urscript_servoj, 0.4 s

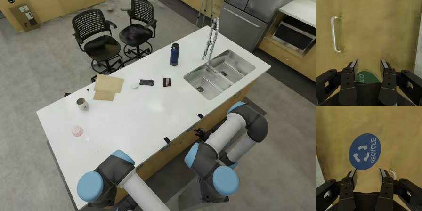R joints -229 5 104 -190 -35 -3, 500 -363 -96, 56 60 -57, -47 -33 -82, 40. L joints -316 11 127 -173 -85 96, 122 206 -96, 64 52 -56, 47 32 82, 40. Camera -127 4 1338, 55 -2 -84, -4 -100 0
servoj([-3.9938, 0.0839, 1.8068, -3.3138, -0.6085, -0.0587]) # right
rq_move(135) # right
servoj([-5.5091, 0.1945, 2.2187, -3.0167, -1.4882, 1.6705]) # left
rq_move(136) # left

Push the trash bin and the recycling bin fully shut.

servoj([-3.9934, 0.0880, 1.8069, -3.3167, -0.6071, -0.0590]) # right
rq_move(134) # right
servoj([-5.5160, 0.1707, 2.2183, -3.0035, -1.4944, 1.6647]) # left
rq_move(134) # left
